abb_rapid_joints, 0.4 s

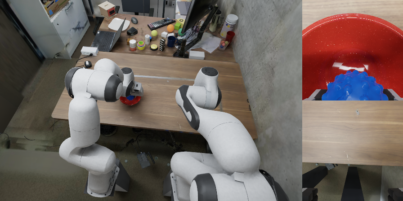R joints 0 -38 1 -159 1 120 44, 324 -244 307, -2 0 -100, 3 -100 0, 78. L joints -13 26 3 -132 -3 157 39, 516 166 60, 0 0 -100, -2 -100 0, 50. Camera -164 -37 1103, 53 4 -85, 9 -100 2
T_ROB_R: MoveAbsJ [0.2,-38.4,0.6,-159.1,0.6,119.7,43.9], vmax, fine, tool0;
T_ROB_R: g_MoveTo 78.0;
T_ROB_L: MoveAbsJ [-13.1,25.9,3.4,-131.7,-3.1,157.3,39.2], vmax, fine, tool0;
T_ROB_L: g_MoveTo 50.5;

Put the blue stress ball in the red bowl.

T_ROB_L: MoveAbsJ [-11.9,29.5,2.7,-129.2,-4.0,158.3,40.1], vmax, fine, tool0;
T_ROB_L: g_MoveTo 44.2;
